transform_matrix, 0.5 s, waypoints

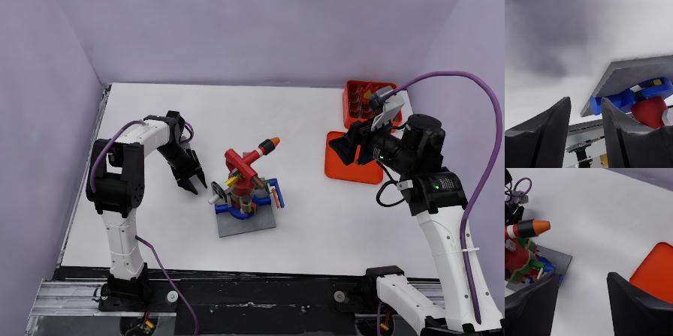R 285 -193 338, 78 54 -32, 52 -84 -16, 45. L 318 171 38, -12 -36 -93, 43 -86 28, 29. Camera -166 15 965, 51 0 -86, 0 -100 0
right matrix: 0.349 0.520 0.779 0.285 0.043 -0.840 0.541 -0.193 0.936 -0.155 -0.315 0.338; gripper: 0.045
left matrix: 0.894 0.432 -0.117 0.318 0.368 -0.858 -0.358 0.171 -0.255 0.277 -0.926 0.038; gripper: 0.029

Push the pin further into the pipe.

right matrix: 0.348 0.520 0.780 0.285 0.043 -0.840 0.541 -0.193 0.936 -0.155 -0.315 0.338
left matrix: 0.998 -0.014 -0.058 0.312 -0.044 -0.836 -0.547 0.176 -0.041 0.548 -0.835 0.048; gripper: 0.028
